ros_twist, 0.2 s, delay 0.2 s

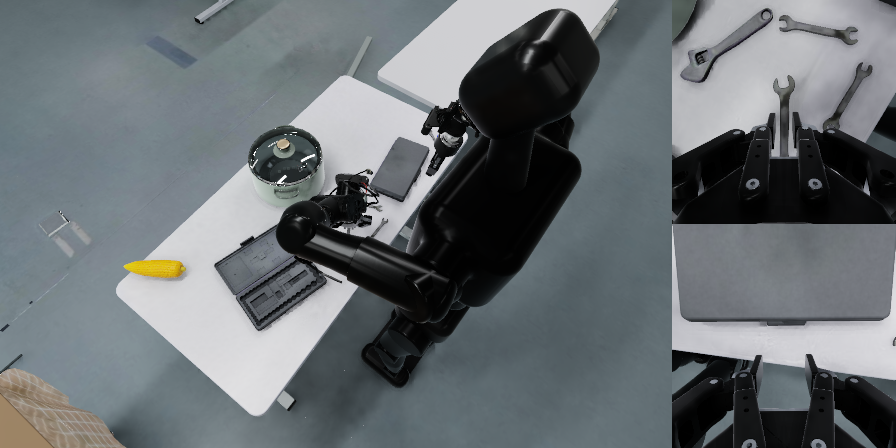R 256 -305 80, 17 4 -99, 23 -97 0, 43. L 326 32 66, 16 -23 -96, -83 -56 0, 20. Camera -53 507 1113, 34 -37 -86, -75 -66 -1

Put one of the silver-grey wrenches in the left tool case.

right_twist: {linear: {x: 0.000, y: 0.000, z: 0.000}, angular: {x: 0.00, y: 0.00, z: 0.00}}
right_gripper: {position: 0.044}
left_twist: {linear: {x: 0.017, y: 0.128, z: 0.006}, angular: {x: 0.00, y: 0.00, z: 0.00}}
left_gripper: {position: 0.000}
